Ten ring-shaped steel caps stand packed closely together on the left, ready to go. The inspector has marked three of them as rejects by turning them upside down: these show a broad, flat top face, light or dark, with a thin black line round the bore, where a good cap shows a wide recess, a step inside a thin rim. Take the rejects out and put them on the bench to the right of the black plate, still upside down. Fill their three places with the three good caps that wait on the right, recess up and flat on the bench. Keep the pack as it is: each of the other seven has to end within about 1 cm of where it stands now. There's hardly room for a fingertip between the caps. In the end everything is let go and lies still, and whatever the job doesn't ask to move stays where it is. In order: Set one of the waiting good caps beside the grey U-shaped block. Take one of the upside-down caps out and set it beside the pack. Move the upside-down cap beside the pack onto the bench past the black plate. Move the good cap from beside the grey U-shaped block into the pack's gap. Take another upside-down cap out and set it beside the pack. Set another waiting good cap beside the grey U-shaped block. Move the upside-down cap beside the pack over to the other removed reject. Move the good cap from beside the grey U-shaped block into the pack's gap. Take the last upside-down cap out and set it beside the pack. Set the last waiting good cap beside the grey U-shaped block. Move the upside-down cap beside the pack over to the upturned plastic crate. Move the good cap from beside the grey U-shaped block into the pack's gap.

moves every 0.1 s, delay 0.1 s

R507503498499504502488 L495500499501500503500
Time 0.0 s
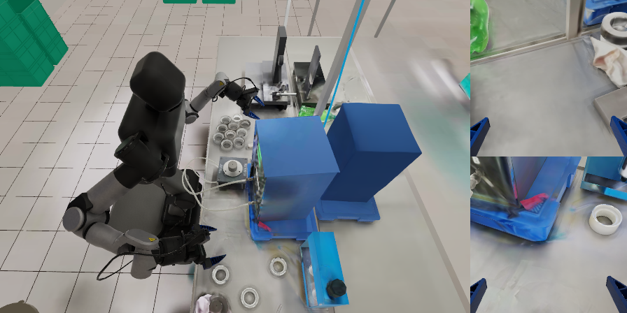C555 R483744314577557530538497407102e371701321 L533747495579557478471503404102e427741497

R513506497499507504488 L490500498502500507500
R529513497498514509492 L479497496505502514500e498475557
R542520493497522513500 L470497495508502521500e495443598
R555523495497526516500 L458501496512504527500
R565525493498532518500e596523453 L452502494513505531500
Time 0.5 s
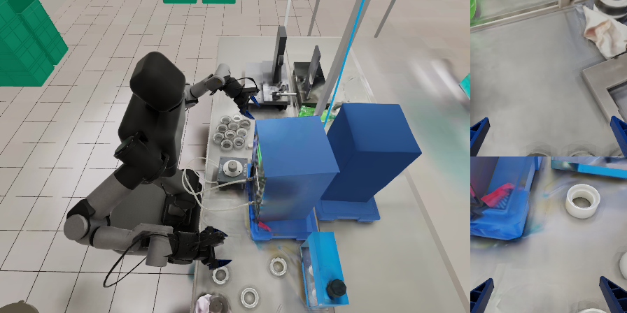C555 R494752310571570509512500401090e384701312 L521747492559579481470500405102e430723519

R576525489500537520500e625523456 L452499496513504531500e536385554
R584523484500541520500e646513466 L454497498513503531500e541394526
R588521480501543520500e653504486 L459496499512502528500
R586520478503542520500e649498510 L465494499511502524500
R581519479505541519500e638493530 L477495498507501516500
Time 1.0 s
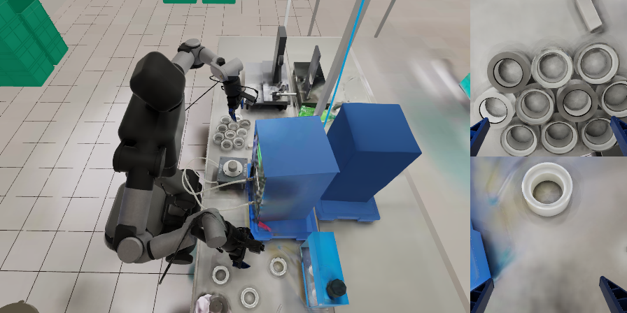C555 R521767306544589485463502407090e426706304 L497746488509600496465499406102e444681537

R576518483507539518500e630485548 L487496500505500510500
R559512491507530513500e600481546 L494498501502500504500
R542507497506522509500e573478541
R523501500503511504500e539485524
R508499501501503501500 Le501494499
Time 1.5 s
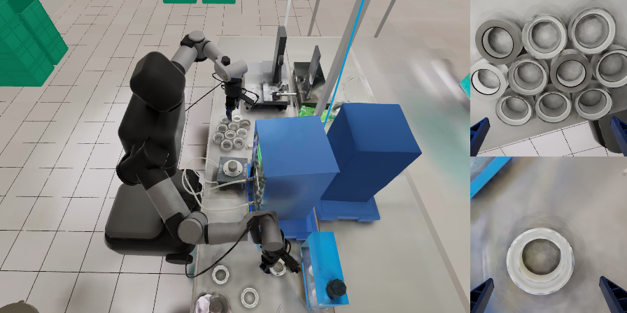C555 R543773301520596480429500430090e464702317 L494746488501600500465500406102e450671535

Le501494499
hold
hold
hold
hold
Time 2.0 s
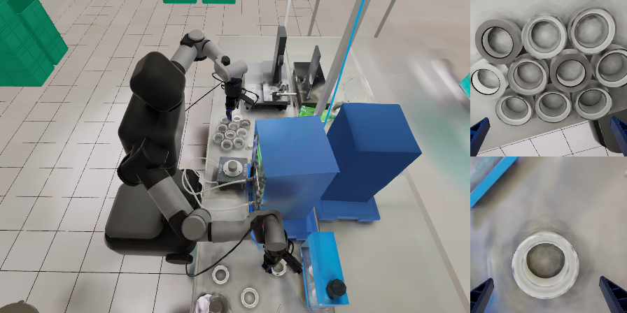C555 R543773301519596480429500430090e466701318 L494745488500600500465500406102e450671535

hold
hold
L499508498500503500473
L498515496500506500473
L493534491500514501485
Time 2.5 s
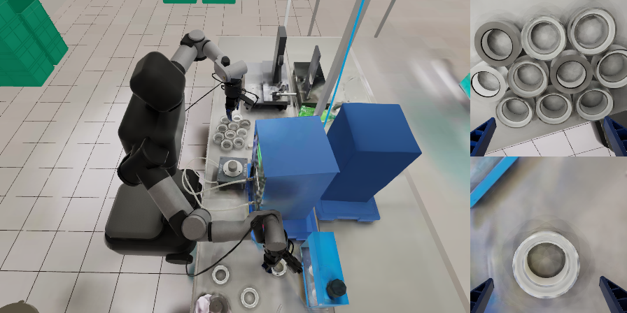C555 R543773301519596480429500430090e466701318 L494748488501600500461500408077e450672534

L490549488500520501500
L486556486500522502500e511521495
L487555487500522501500e511521493
L491540491501516501500
L492526494500509501500
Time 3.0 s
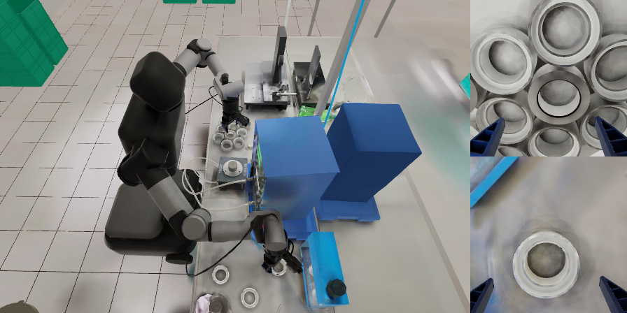C555 R543773301519596480429500430090e466701318 L489772482500600500431500427076e454681533

L497512497500504500500
L498504500
hold
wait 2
R501506499 L500506500
R502513498 L499511500
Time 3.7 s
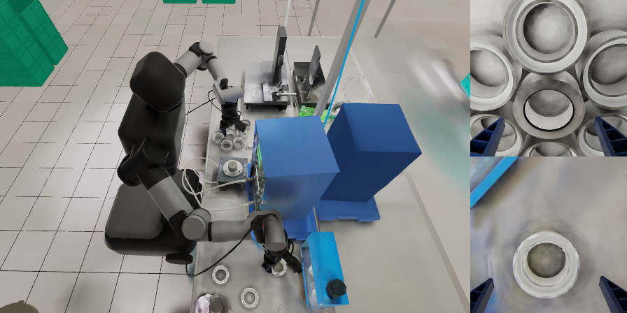C555 R544775301520596480429500430090e467702320 L489776481501600500429501430076e455685532

R503520496 L498515500
R504524495 L499516500
R503520496 L500514500
R502516496 L499511500
R502508497500500500489 L500506500e503497498
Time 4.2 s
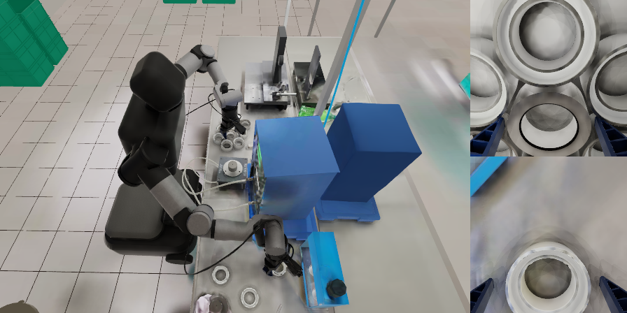C555 R545783299520596480429500430090e469703323 L489782481501600500429500430076e456687531

R500503499500500500489 L499503500e504494499
R500499499500500500460 L501500501500500500460
R500498499500500500460e500495496 L501499501500500500460
R500491499500500500460e498492493 L501493500500500500460
R500483497499500500460 L501487500500499500460
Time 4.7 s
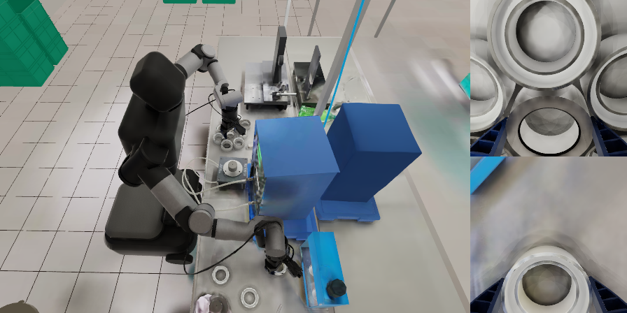C555 R545784300519596481429500429070e469701322 L488782481499600500429500430067e456685531

R500462497499499499460 L503480500500500499460
R499447499499498499490 L504477500
R490450501499490498490 L501472497
R480461505499482497490 L499469493
R464477507498473498490e449479455 L492478478499503499490
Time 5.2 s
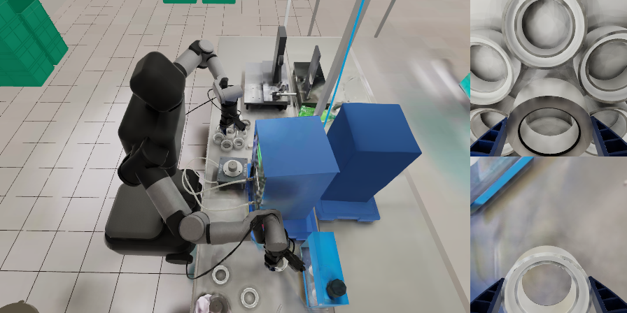C555 R540764302523596484440501420070e460694311 L487770480499600500429500430067e458681530

R455485509497467497490e442470456 L486488466500505499490e519499488
R448491508496465498490 L476497449499509500490e532509476
R447492510497465498490 L473499442500510499490
R449490511498465497490 L471501441499510500490
R450490508498467498490 L473501445499510500490
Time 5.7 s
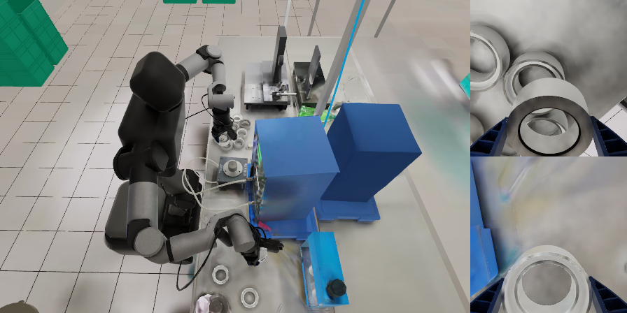C555 R517759309534594501499502400070e435680296 L476768457500600500422500438067e469684521

R467495503498480500490 L486501469500506500490e524500469
R473497504498482500490 L492510483500504500490e515495480
R482495508500484498490 L500510495
R473493511500478498490 L495515490
R472490519501469498490 L498523493e506504489
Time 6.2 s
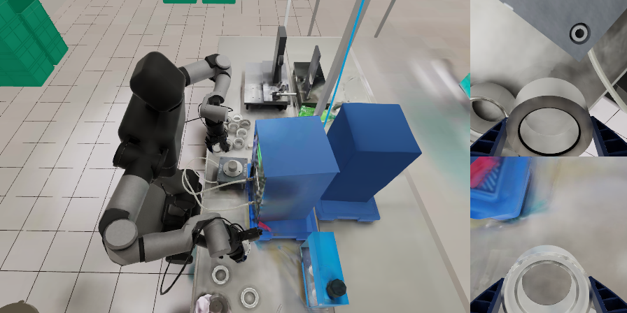C555 R503756313533594513538499408070e421668293 L472772447500600500418500443067e478688509

R475487525502466498490 L496530497e504505491
R485485527502466497490 L500523502
R489485529502466497490 L500515500
R490485529503465497490 L500507500500501500514
R490485529503465498490 L500503500500501500509e504492496
